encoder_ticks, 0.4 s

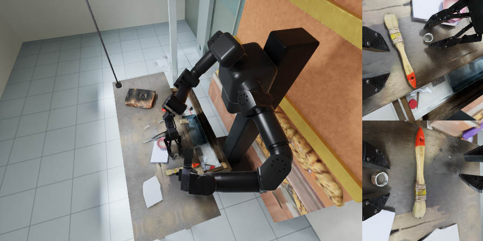R joints -43 -4 63 -87 2 49 51, 378 215 22, -5 64 -77, 100 8 0, 42. L joints -26 85 -40 -102 16 -7 -73, 338 361 97, -11 -41 -91, -97 26 0, 38. Camera 433 690 1074, -11 -57 -82, -98 19 0
1560,2005,2767,1061,2066,2602,2629,42,1751,3020,1594,892,2228,1965,1214,38

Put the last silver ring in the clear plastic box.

1561,2007,2767,1065,2066,2599,2628,39,1751,3020,1594,892,2228,1965,1214,38
